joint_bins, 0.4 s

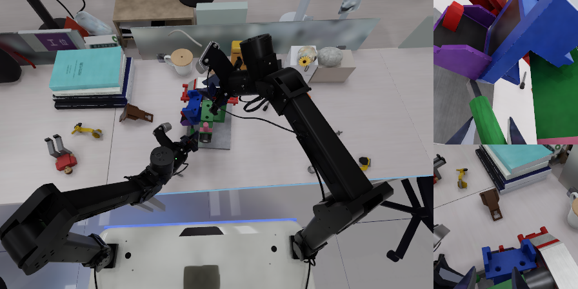R joints 27 103 109 -45 -32 -22, 403 -16 306, 35 75 -55, 89 -45 -4, 29. L joints -41 95 36 43 -12 -62, 351 25 122, 82 -49 -30, -5 -58 81, 26. Camera 32 -29 793, 39 -3 -92, -4 -100 1

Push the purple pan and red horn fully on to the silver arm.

140 170 177 99 134 114 81 128 128 128 128 128 128 69
